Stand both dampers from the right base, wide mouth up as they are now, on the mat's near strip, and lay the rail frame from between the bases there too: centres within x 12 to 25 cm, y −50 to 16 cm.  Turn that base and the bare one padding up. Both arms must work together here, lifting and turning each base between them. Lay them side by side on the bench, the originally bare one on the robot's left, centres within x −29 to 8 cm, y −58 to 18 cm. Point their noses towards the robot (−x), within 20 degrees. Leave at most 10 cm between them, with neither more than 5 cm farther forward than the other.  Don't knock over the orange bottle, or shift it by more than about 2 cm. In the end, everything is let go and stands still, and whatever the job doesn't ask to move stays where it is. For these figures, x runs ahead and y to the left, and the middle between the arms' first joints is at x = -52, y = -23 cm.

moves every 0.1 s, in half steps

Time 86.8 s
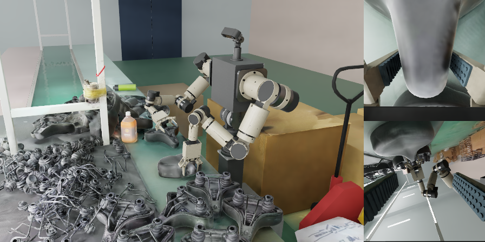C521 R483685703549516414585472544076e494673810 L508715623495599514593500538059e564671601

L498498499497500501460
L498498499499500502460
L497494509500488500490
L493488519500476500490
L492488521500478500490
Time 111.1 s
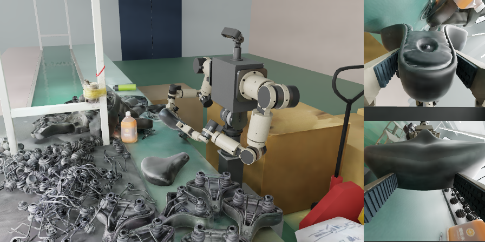C521 R483694766506517402429431484078e538677865 L496690723463515592430430483064e581686619

hold
hold
hold
R496510499506502489500 L500508500502498488500
R495520496510502478500 L500516500503494475500
R498524495511500476500 L500518500501492473500
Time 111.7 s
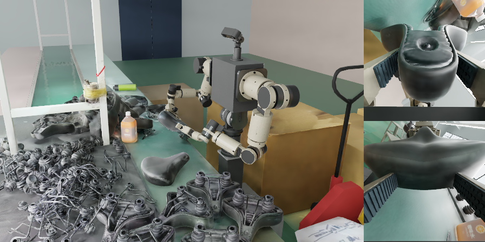C521 R482697766507522403422440481078e536676866 L496692723462518590423440480064e583686621

R498526495511500476500 L502520501501494475500e518508537
R499514497507500488500 L502510501500496487500e514506531
R498514499506500489500 L499508502501496485500
R496524499509500480500 L500518500502494477500
R497516497507498486500 L500512500501496485500
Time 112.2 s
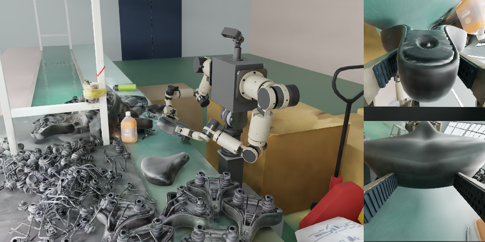C521 R481702765511528405414455476078e531676865 L496696723461525589415454475064e585687627

R497516497507498488500 L501512503501496485500
R494522498509498482500 L499518502501494479500
R496516499507498488500 L501514503502496484500
R496516499507498488500 L502514501501496485500
R496522499508498484500 L500518500502494484500
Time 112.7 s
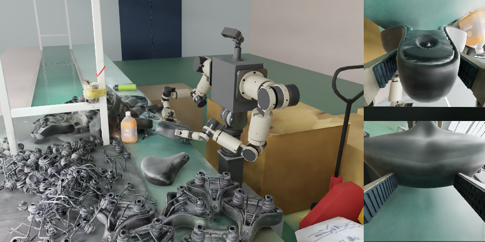C521 R480708765518533407409470472079e525676864 L495701723461530587410468471065e586687631

R494520498507498486500 L499516502501494485500
R499510497505498493500 L501510503500498489500
R497508497504498495500 L499508502501498492500e493498491
R496514499506498489500 L500512500502496490500e495498492
R496514499506498489500 L502514501500498487500
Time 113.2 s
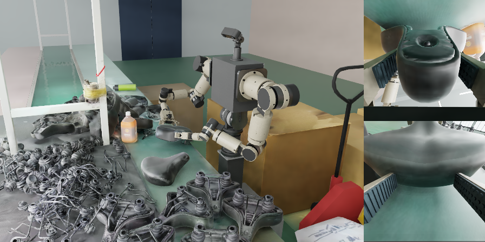C521 R480712765523537410407480468078e519675861 L495704723462534586408479467065e585687631

R497512497505498491500 L500510500500498489500
R497510497503500492500 L500508500501496492500
R498508499503500492500 L499508502501498492500
R498508499505498493500 L499508502501498492500e495498492
R497508497504498495500 L500506500502498494500
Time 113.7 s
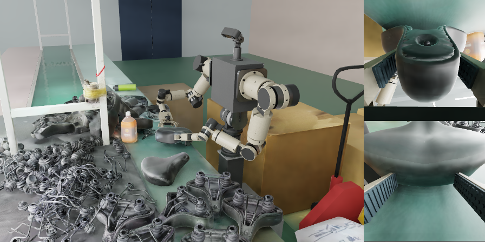C521 R479715765527539412407487466078e516675859 L495706723462536585407486465065e585687632

R499506497502498494500 L502508501500498494500
R499506497502498494500 L499506502500498496505
R499506497502500494500 L499504502501498496500
R498504499 L502506501502498494500
R498504499501498496500 L502506501e493498491
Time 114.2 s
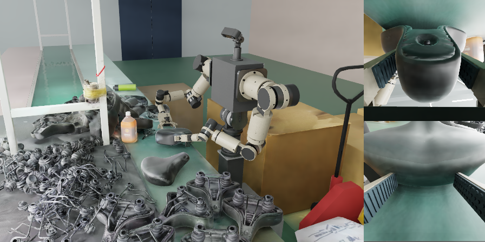C521 R479717764530539413407492465078e513675858 L495708723462537585408490463065e585687632

R499504497 L500504500500500496500e492498488
R499502497503500499500 L500504500
R498502499503500497500 L501502503501500498500
R498504499502498494500 L502502501500498494500
R498504499502498494500 L500502500501498492500
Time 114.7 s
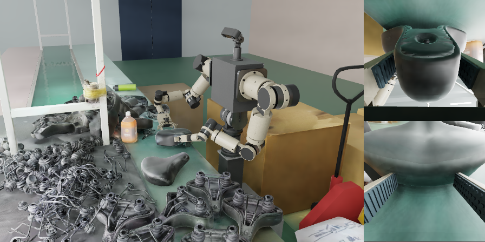C521 R479718764532540414407496463078e511675856 L495709723463539584408495462065e583686631

R496502499504498495500 L499502502502498494500
R497502497505498493500 L499502502500496494500
R497502497503498492500 L500502500501496492500
R498502499503498492500 L500502500501498492500e491498490
R496502499504498495500 L499502502501498492500e489498490
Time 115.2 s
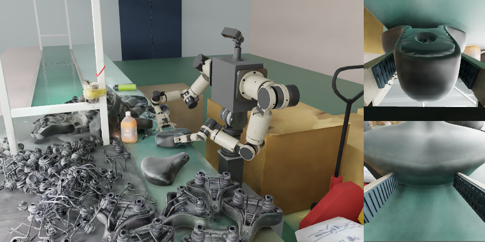C521 R478719764537541417408502461078e507674854 L495709723464541584409501460065e583686632

R499502497
hold
hold
hold
hold
L502500501500500500514
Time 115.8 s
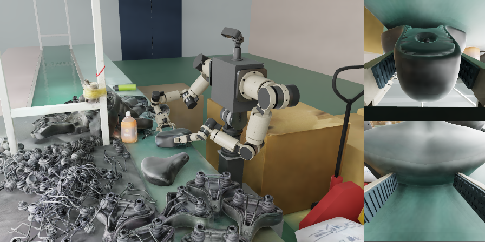C521 R478720764537542417408503461078e506674853 L495709723464541584409502459066e582686631

L502500501500500500511
L500500500500500500508
hold
hold
hold
hold
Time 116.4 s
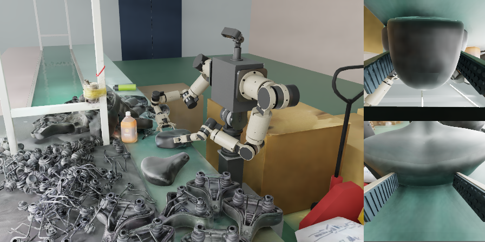C521 R478719764537542417408503461077e506674853 L495709723464541584409502459075e582686631

R493474514 L503480491
R486450527 L509460480
R506452496513498505500 L507456475
R531458462526494510500 L506458472
R538460454527494512500 L501458468
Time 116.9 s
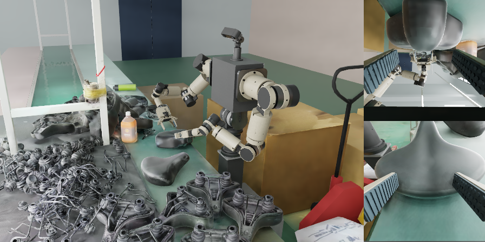C521 R480709762537551422409505459076e504671857 L497700718464541584409502460075e582686628

R536458454527494514500 L497460463
R536458454526492512500 L496460460e492496493
R534456453525492513500 L495458462e491496497
R537456452527492514500 L496458464
R535454451527492514500 L497460461
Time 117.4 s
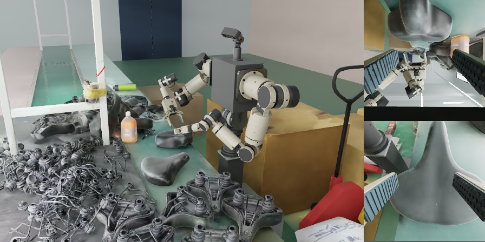C521 R492696748534576444411506455076e491666845 L496688707464541584409502460075e579685624

R519474473514496507500 L498478478
R503494492 L497496497e497498508
hold
hold
R497502497499500502500e501504492
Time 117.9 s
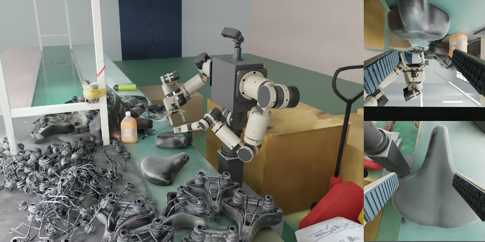C521 R493694746533578447411506454076e486665837 L496686705464541584409502459075e579684624

R493508485502498507500e503512469
R490512469505496510500e505520440
R491514456508496512500e512526415
R493514449510498514500e521528397
R501508445510502512500e534526389
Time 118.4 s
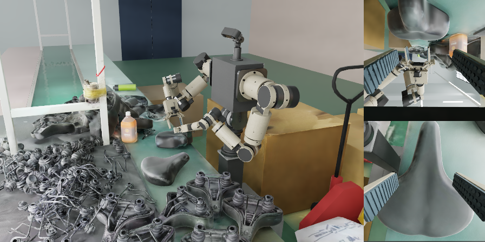C521 R490698736523586454411499453076e490670818 L496686705464541584409502459075e579684623

R509504446511504510500e542518386
R516500451512504509500e549510390
R525496460513504505500e553504398
R529492468510504502500e550498416
R527492478508502501500e540496438
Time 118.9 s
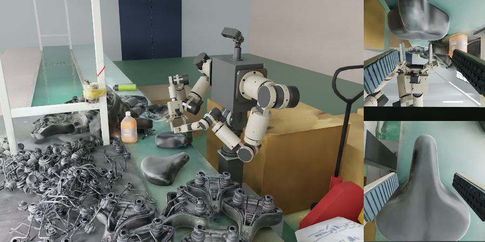C521 R494698726516592463410499457076e502672792 L496686705464541584409502459075e579684624

R517494487e524496464
R506498496e509498488
hold
hold
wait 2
R502510494500502500500
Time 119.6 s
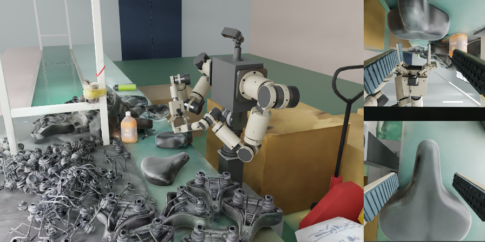C521 R496698724516592465409499458076e505672788 L496686705464541584409502459075e579684624

R502520488
R502524488
R500516494
R500516494500502500500
R502522488
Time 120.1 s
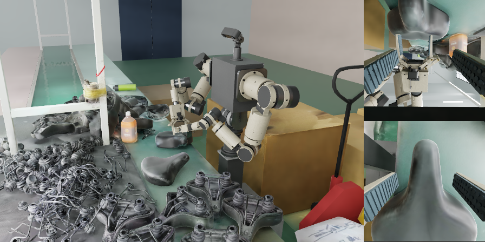C521 R496703721515592464409499459076e508673789 L496686705464541584409502459075e579684624

R502524488503502499500
R500516494
R504516495
R505522491
R505526491
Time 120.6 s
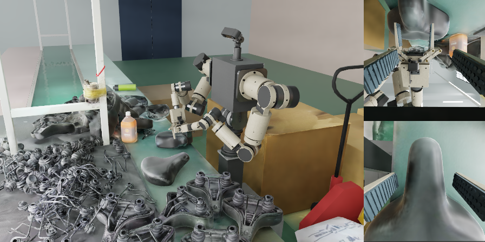C521 R497708719516592465408500460076e509674789 L496686705464541584409502459075e579684624

R501516496
R501514496
R503522492
R505526493
R503514497
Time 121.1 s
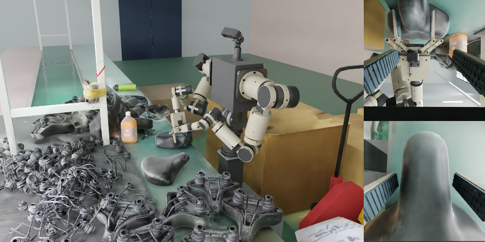C521 R498714716516592465408500460076e511676790 L496686705464541584409502459075e579684624

R501508498
R501510498
R500506500500500500490
hold
R500500500499500502460
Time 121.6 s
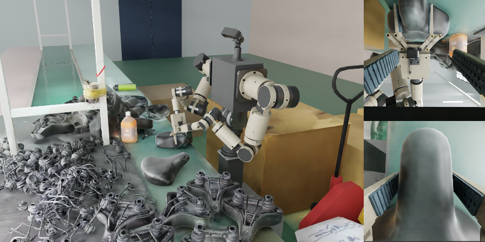C521 R498715716515592465408500460065e512676791 L496686705464541584409502459075e579684624

R500500500499500502460
R500502500500500500460
R500500500500500500460
R499500502500500500460
R493492512509488505490
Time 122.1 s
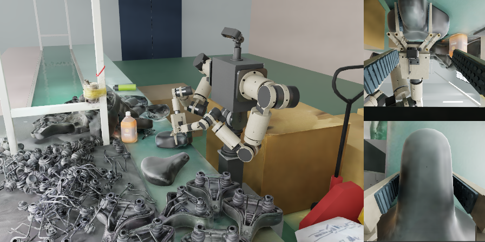C521 R498715717515593467409500458063e511676790 L496686705464541584409502459075e579684624

R487484523518474509490
R485488522519472511490e451464482
R484496520519472513490e455466488
R484500522518470515490
R482500521516470514490
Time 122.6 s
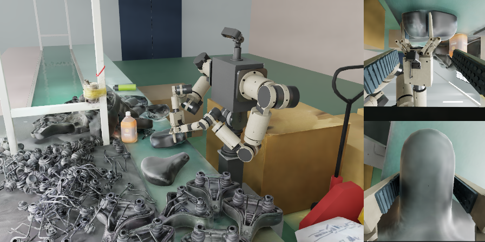C521 R494714723510599488424500435063e501667786 L496686705464541584409502459075e579684624

R483500517514470514490
R484498515512470513490e472472496
R484498515512468515490e471474498
R477500515511468517490
R481500510510468514490
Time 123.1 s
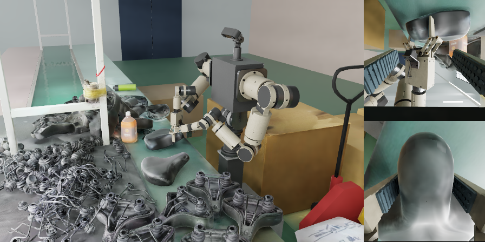C521 R490714727499600500445500416062e496661784 L496686705464541584409502459075e579684624

R481500510508468514490
R480500508506468513490
R479500505505468515490
R478500502505466515490
R478500501504466512490
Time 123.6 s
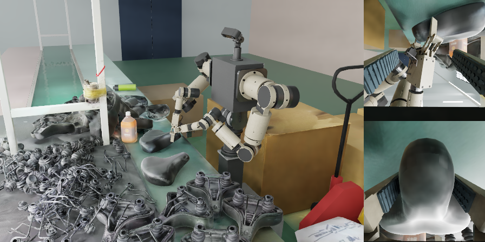C521 R484714729485599504475500403061e493659785 L496686705464541584409502459075e579684624

R477498498503466510490
R476500495501466509490
R477500494499466508490
R477500492501464509490
R477500487500464506490
